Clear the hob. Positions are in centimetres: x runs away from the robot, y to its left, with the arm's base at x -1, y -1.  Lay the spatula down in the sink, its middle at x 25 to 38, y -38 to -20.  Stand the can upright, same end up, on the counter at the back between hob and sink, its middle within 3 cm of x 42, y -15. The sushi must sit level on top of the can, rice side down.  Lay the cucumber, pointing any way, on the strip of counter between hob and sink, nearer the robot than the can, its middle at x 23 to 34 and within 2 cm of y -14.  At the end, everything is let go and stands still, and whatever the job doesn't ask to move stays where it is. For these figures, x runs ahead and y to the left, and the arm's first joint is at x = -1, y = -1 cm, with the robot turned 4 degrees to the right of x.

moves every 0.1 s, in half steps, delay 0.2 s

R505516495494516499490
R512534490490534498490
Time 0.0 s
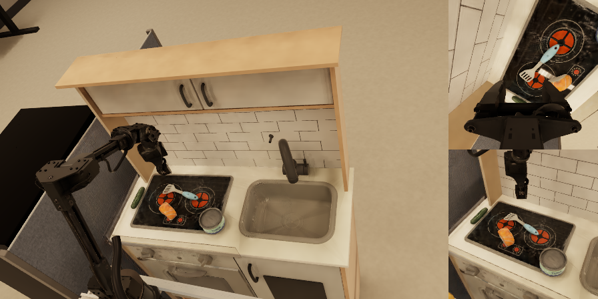C544 R403682422492598521518522404056

R515544487488540498494
R513552484486540497500
R514556482484540499500
R512556482484538501500
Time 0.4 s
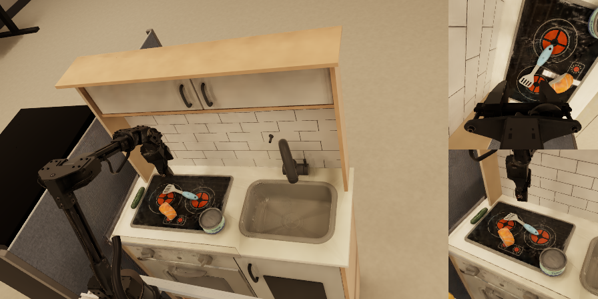C544 R405686421498598518498518402047

R507538487489524502500
R508534489490522500500
R510534490490528500500
R513536488489526502500
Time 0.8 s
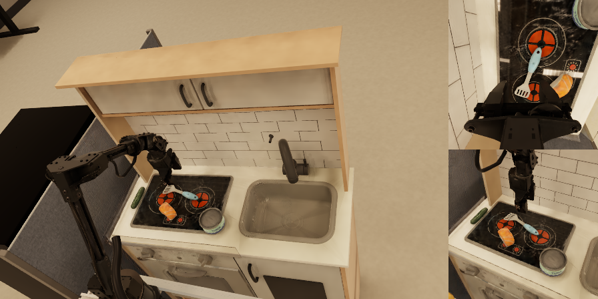C544 R406694419501600510478510403047

R508524491494516501500
R510520492496514501500
R510520492496516501500
R512522492494518501500
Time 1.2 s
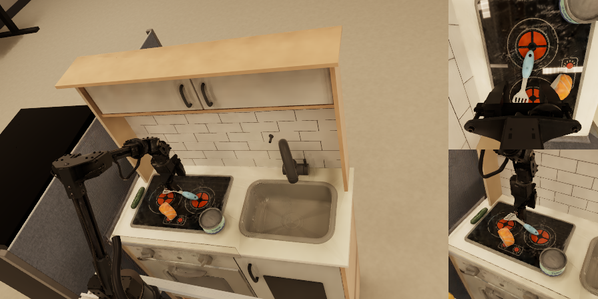C544 R407698417501600504467505406047

R512522492494520501500
R512522492494520501500
R513518495496518501500
R513514497498512502500
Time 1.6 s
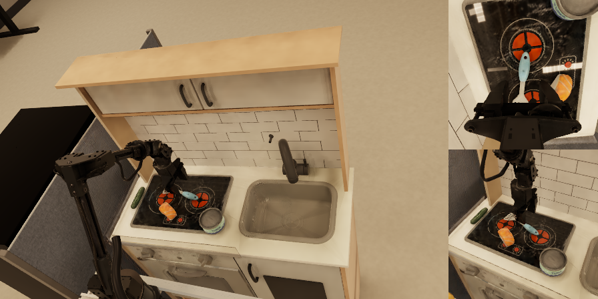C544 R407701416501600501459501409047

R513508498500508500500
R511506498500506500500
R509504498500506500500
R509504498500506500500
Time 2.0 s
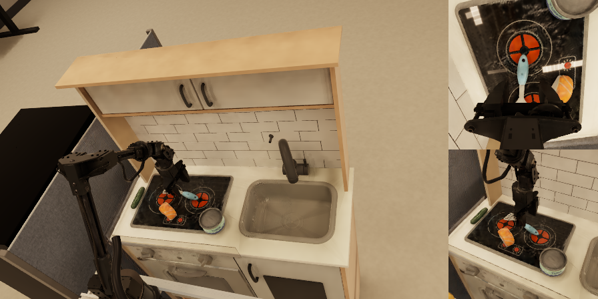C544 R407703416501600500455500411047

R509504498500506500500
R509504498
R504504499
hold
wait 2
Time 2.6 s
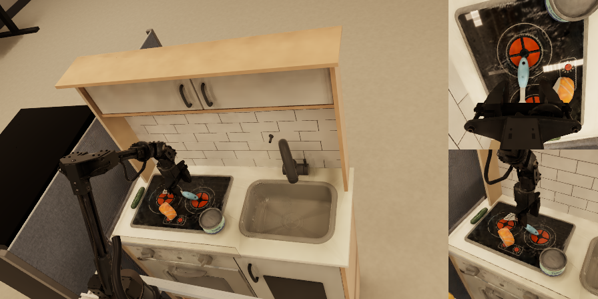C544 R408703416500600499453500411047

hold
R498522500
R492546498
R491556494
R493550493
R495530497
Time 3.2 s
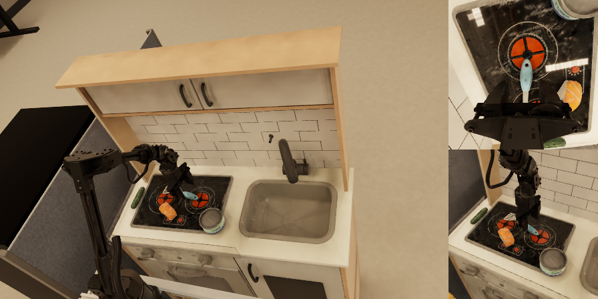C544 R409708417501600502453502412047

R495512497498500502460
R494502499498500502460
R494500501500498502468
R494502499500498502483
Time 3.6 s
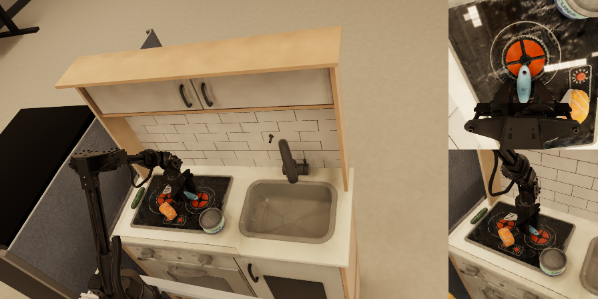C544 R409713416501600500453501412033

R496502497498498500483
R496500499498500500483
R496486499
R496474499
R498464500
R499452506
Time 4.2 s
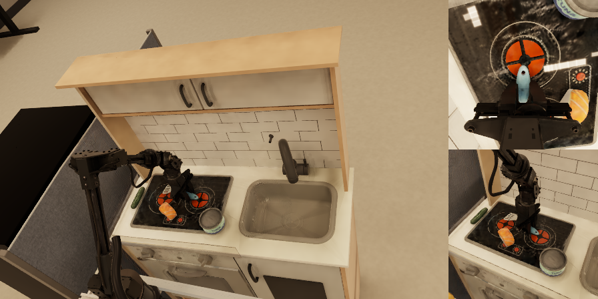C544 R408713416501600499453500412018

R499466504
R499484504
R500494502
R500496502
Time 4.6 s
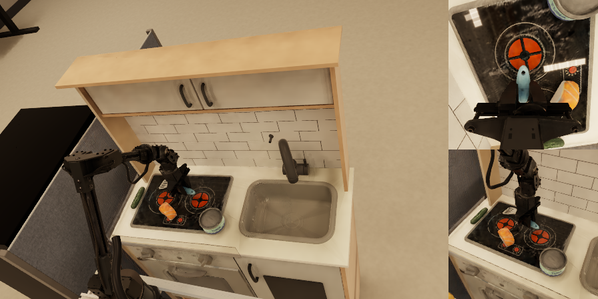C544 R408707416501600500452500412018

R498496502
R498496502
R500496502
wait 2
R511488494500516500490
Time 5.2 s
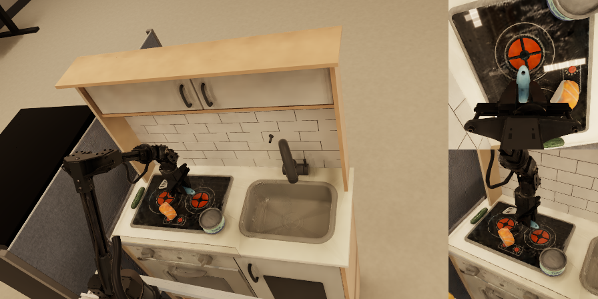C544 R408707416501600500452500412018

R525476487500532500490
R544478483502538500490
R560488476502542500490
R568498469500544500490
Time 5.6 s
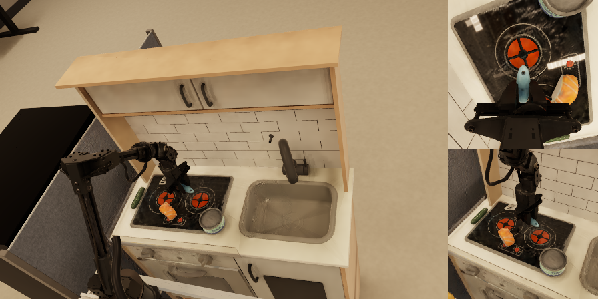C544 R409704416501600500444501417018

R568500469500544500490
R568500469500544500490
R568500467500544500490
R566502469500544500490
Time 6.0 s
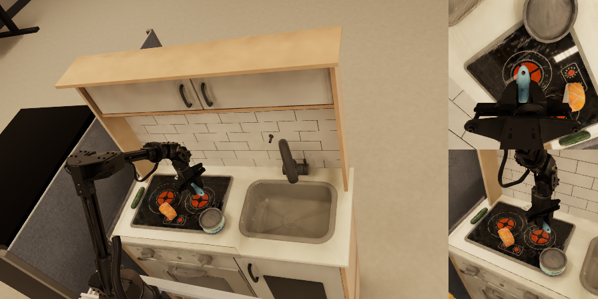C544 R420702411501600500422501438018

R566502469500544500490
R566502467500544500490
R568502469500544500490
R566502469500544500490
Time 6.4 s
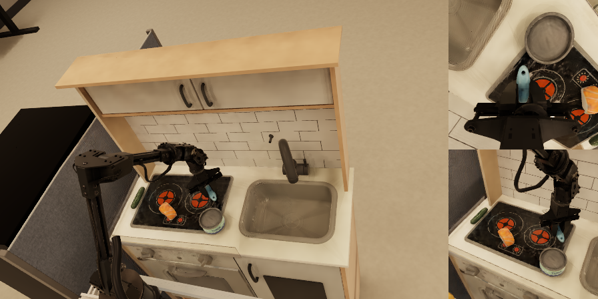C544 R431702407500600500407501462018

R566504467500544500490
R568502469500544500490
R568502469500544500490
R566504467500542500490
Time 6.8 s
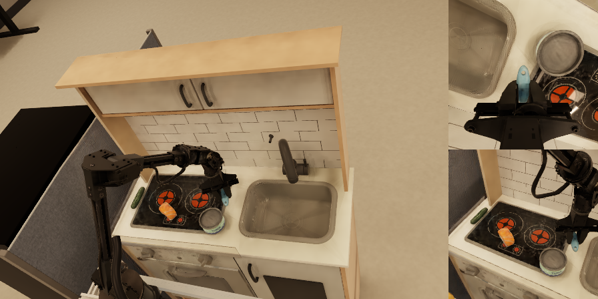C544 R441702402500600500400501490018

R566504467500544500490
R566504467500544500490
R566504467498542500490
R566510465498542502490
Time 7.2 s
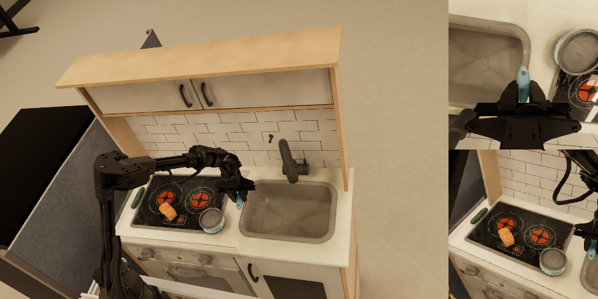C544 R452702397500600501402500519018

R565516464500542500490
R558530465500544500490
R551540470500544502490
R537552477500542502490
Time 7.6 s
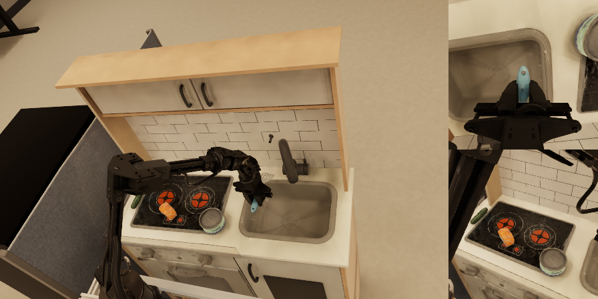C544 R463703393500600500411500546018

R528562481498542500490
R517566487498526500490
R510566490500510500490
R506542491
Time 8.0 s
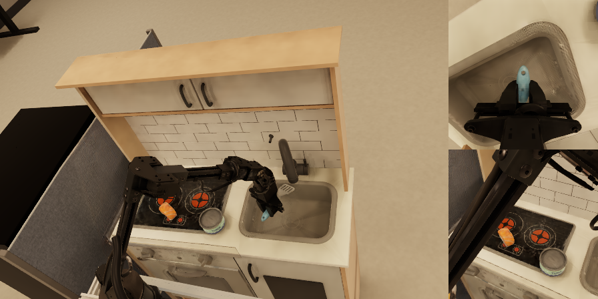C544 R468712390499600500427500568018

R506536491
R509536494
R507538493
R506530493
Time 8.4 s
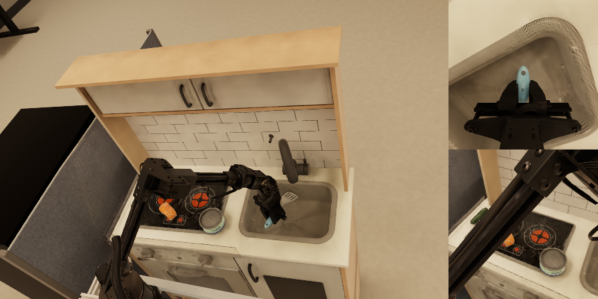C544 R469720389500600499428500569018

R507524493
R509522494
R507520495
R507520495
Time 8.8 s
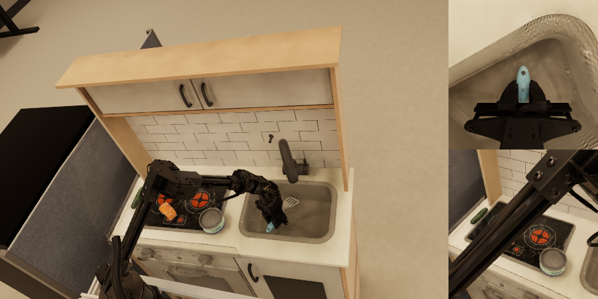C544 R469725389499600499428500569018

R507520493
R507520493
R507516493
R507510495500502500516
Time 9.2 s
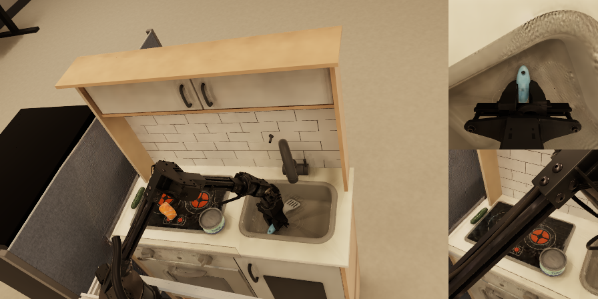C544 R469728389499600499428500569018

R509506496500502500516
R507504493500502500513
R506504493
R506504493
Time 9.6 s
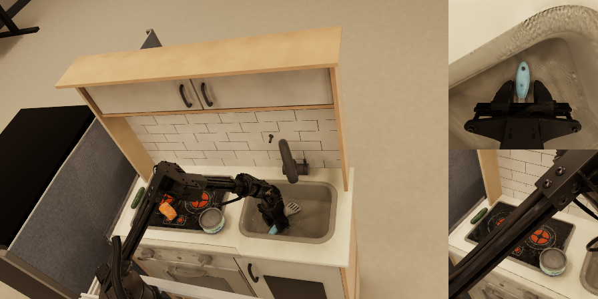C544 R469730390500600499428500569032

R505504495
R503502496
hold
hold
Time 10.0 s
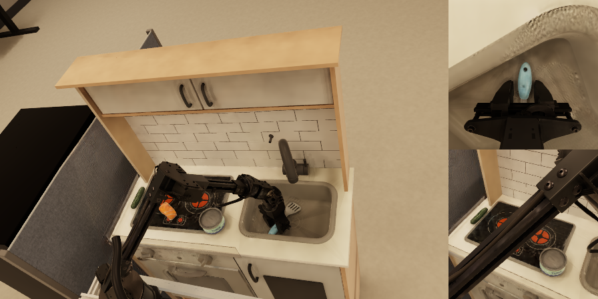C544 R470730389499600499429500570033

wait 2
R502474500
R502448500
R498414500
R498388502
R476396497503492496524
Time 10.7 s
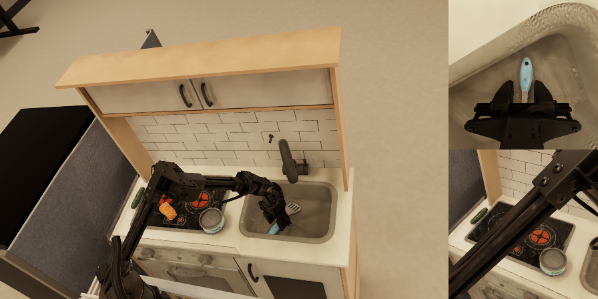C544 R471724389500600500429500570033

R458412494505484495524
R439442489503478496514
R432462492505476497500
R425478497505474497500
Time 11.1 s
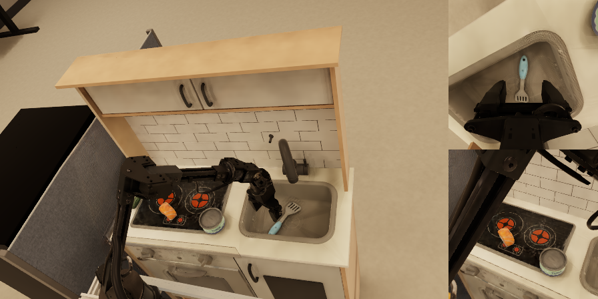C544 R466707387501600501426500567055

R424482495503474496500
R422484494505474497500
R422486494505474497500
R422486494504474499500
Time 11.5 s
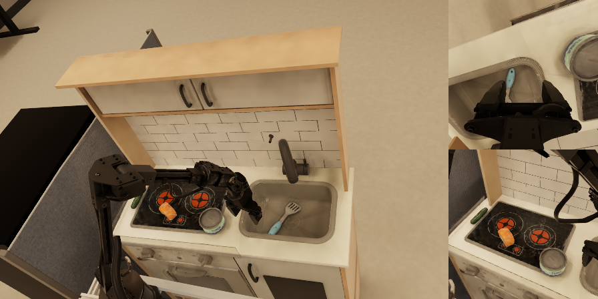C544 R453703384503600502416501554056

R426486495504474499500
R449490498504484499500
R455492499504486499500
R455494499502484498500
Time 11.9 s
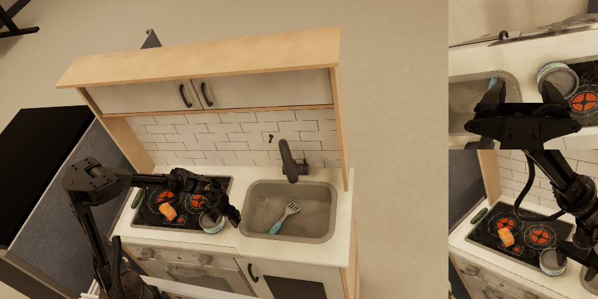C544 R440702382503600505409501542056

R454494497502484498500
R463494501502488498500
R468500497502490500500
R472504498502490500500
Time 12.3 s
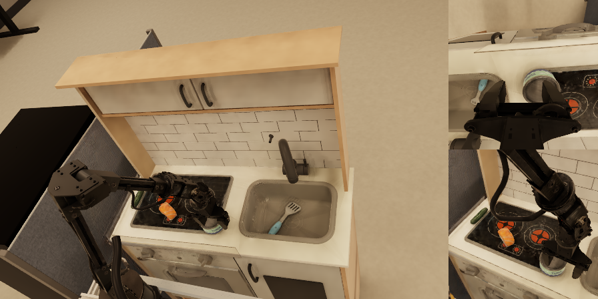C544 R434701381504600507406501534056

R474506497502490500500
R478506499502490500500
R478506499502490500500
R478506498502490500500
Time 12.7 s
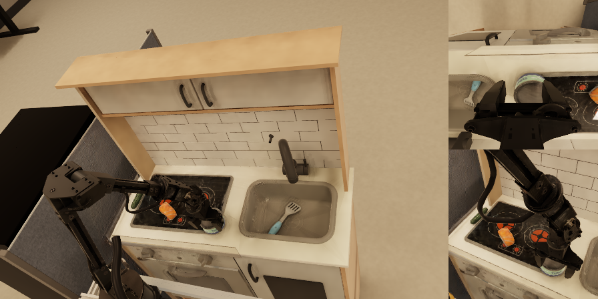C544 R430702380503600509405501530056

R478504498500492500500
R484502499
R490500500
R492500498
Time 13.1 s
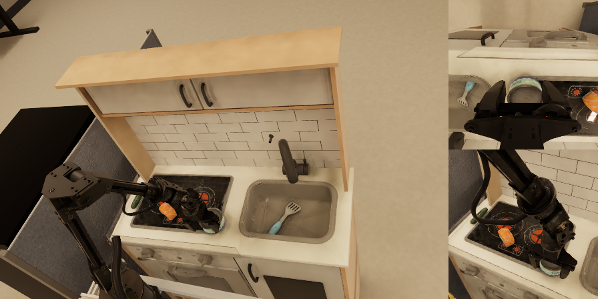C544 R428703380503599510403500526056

R492500498
R492500498
R492500498
R494498501
R498498502
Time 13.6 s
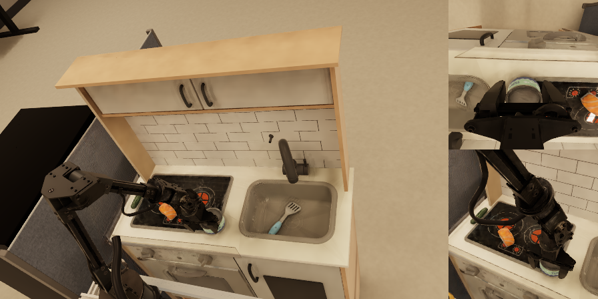C544 R427703380503599510403501525056

hold
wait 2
R502520502
R505538507
R502548502
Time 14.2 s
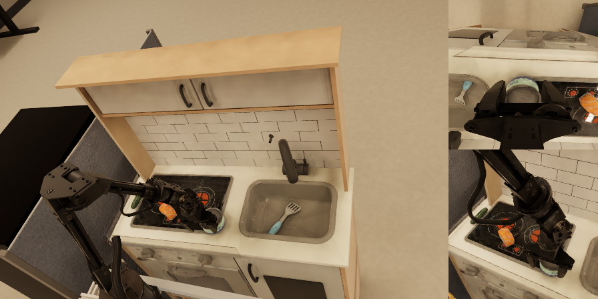C544 R427703380504599510403501524056

R500550500
R498534510497512504500
R498518522497522504500
R505506544500522500500
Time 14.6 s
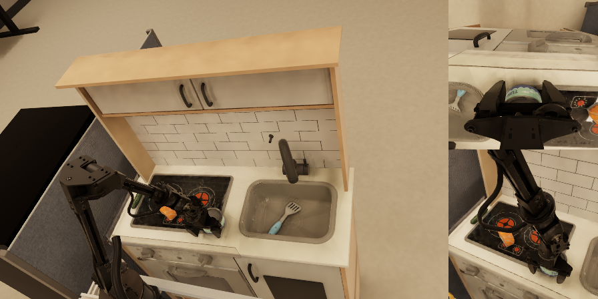C544 R426711380503599510403500526056

R509502557500518498500
R513502568500520500500
R517502575500520500500
R524504574500520500500
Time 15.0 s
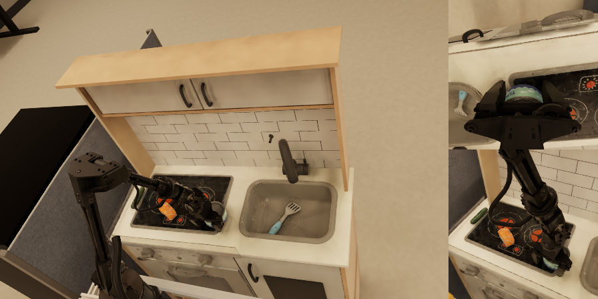C544 R428712389505599510410500544056

R524504572500520500500
R531506570498522500500
R533504568498520500500
R537506561500520500500
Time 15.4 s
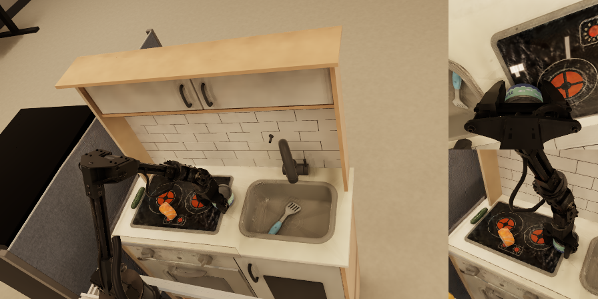C544 R433711403506599510419499558056

R537506548498520500500
R527506530498514500500
R524506521498514500500
R527504518498516500500
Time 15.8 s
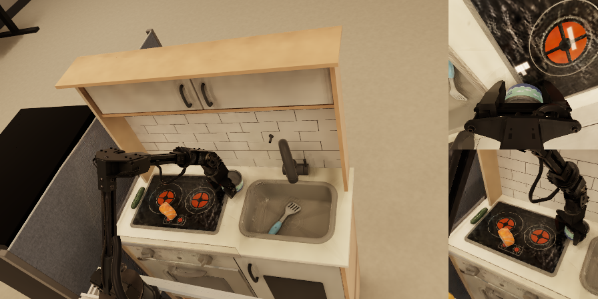C544 R439711414507599509427499569056

R531502519500514500500
R521504508500510500500
R520504504498512500500
R522504504498514500500
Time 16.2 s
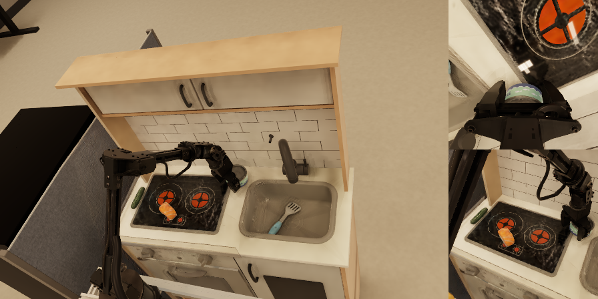C544 R442711418507599508432499574056

R523502507500514500500
R521502506500514500500
R521504506498518500500
R521504506498522500500
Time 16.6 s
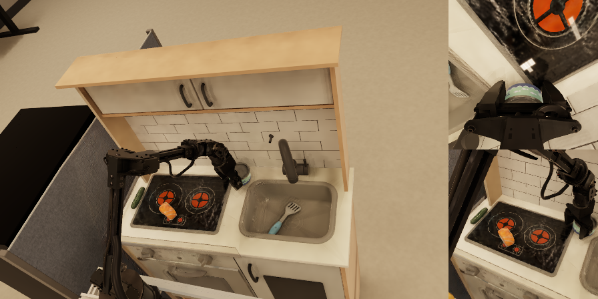C544 R444711420508599508438499579056

R518502504498516500500
R515502499498508500500
R513502497
R511502496
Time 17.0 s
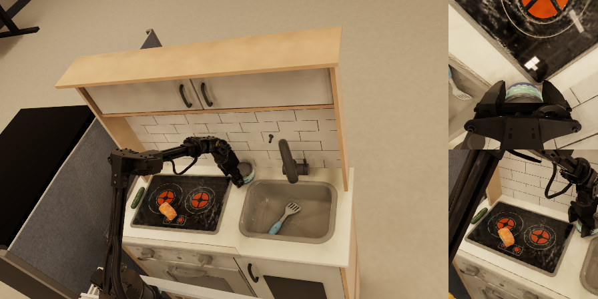C544 R445711422508599507447499585056

R511502496
R511502494
R509502496
R504500499
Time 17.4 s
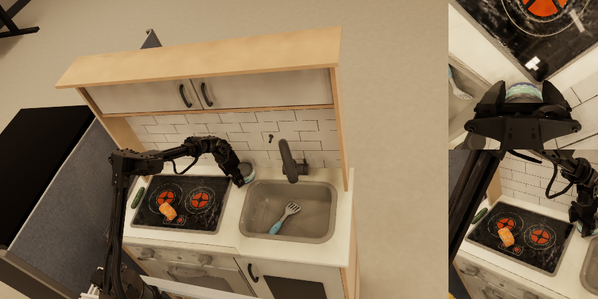C544 R446711422508599506447499585056

hold
hold
hold
R489498492
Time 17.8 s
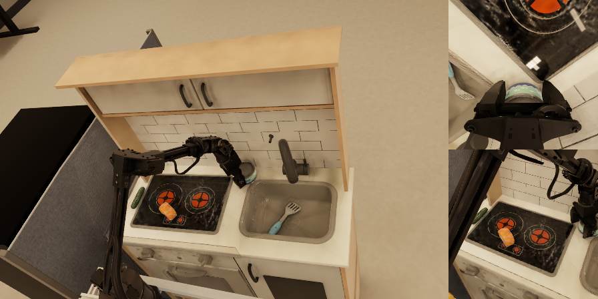C544 R447712422508599506448500586056

R477494485
R468464485
R465434491
R450438504504488499492
R431458508502478500492
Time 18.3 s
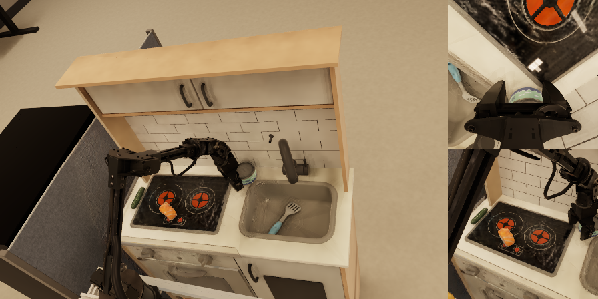C544 R445708418508600505450500587056

R416480509500474502495
R412490511500474502500
R414492511500472502500
R412494511499472504500
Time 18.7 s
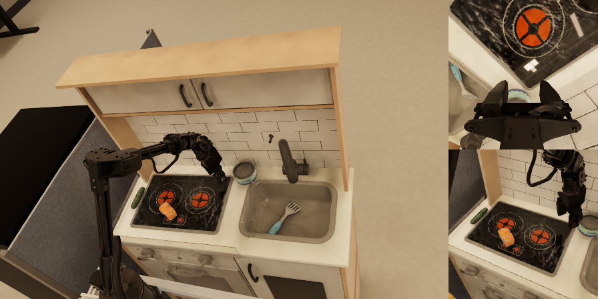C544 R434702419508600505443500582049

R414496509500472502500
R412498509500472502500
R412496509499472504500
R411496508499474504500
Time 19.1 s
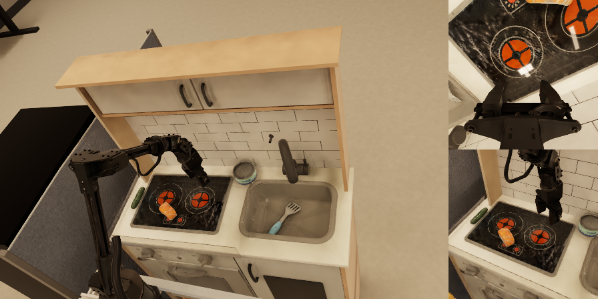C544 R421701419506600504431501572049

R411496506499474504500
R411498504499474504500
R409498504497474504500
R411498504497474504500
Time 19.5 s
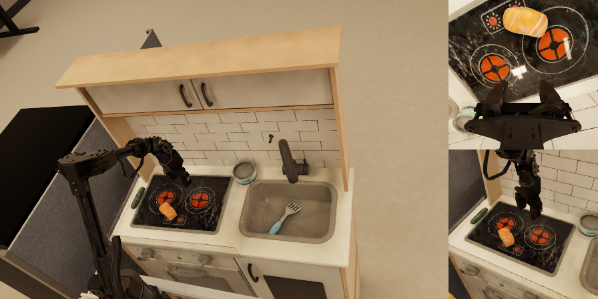C544 R407701421505600504421501561049

R412498502497474504500
R410498502497474504500
R410498502497474504500
R411496504500474502500
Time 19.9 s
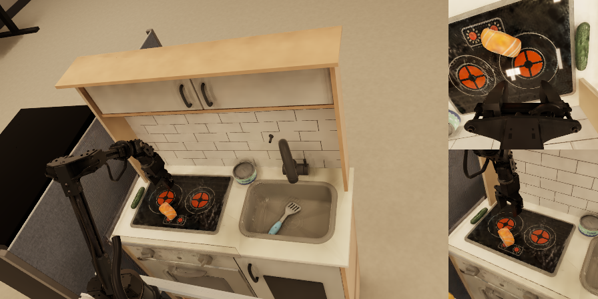C544 R393701421503600503413501550049

R438500502500482502500
R445502499498484502500
R449502500497484504500
R447502501499484504500
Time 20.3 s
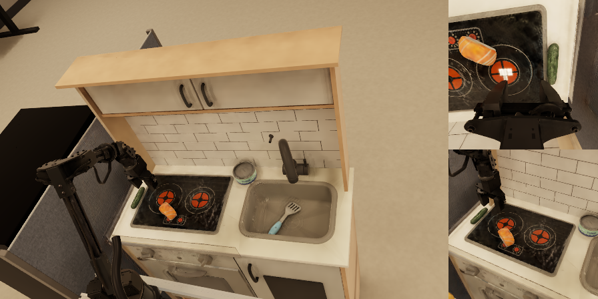C544 R381700422502600503408501539049

R455502499500488502500
R462504498498488502500
R466508497498488502500
R472510498498490502500
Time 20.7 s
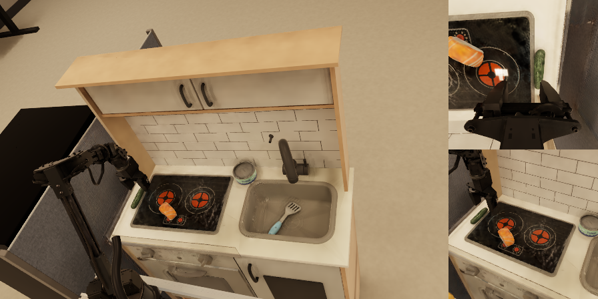C544 R375700423502600502405501532049

R472510498500490502500
R474510497500490502500
R474510497498490502500
R474506499500492502500
